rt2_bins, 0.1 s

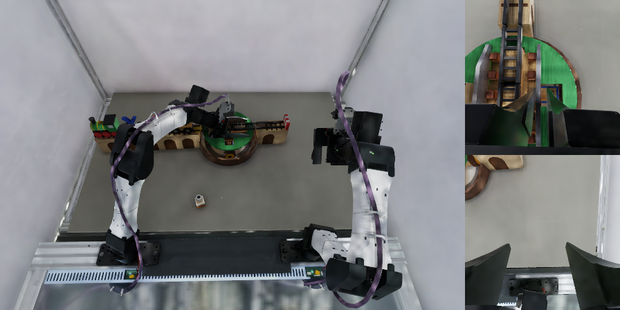R 228 -337 261, 68 0 -73, 0 -100 0, 84. L 426 -35 114, 0 -86 -51, -100 -2 4, 14. Camera -184 -23 902, 54 -2 -84, -2 -100 2

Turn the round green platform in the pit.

0 128 128 128 128 128 128 1 128 133 133 129 129 129 216
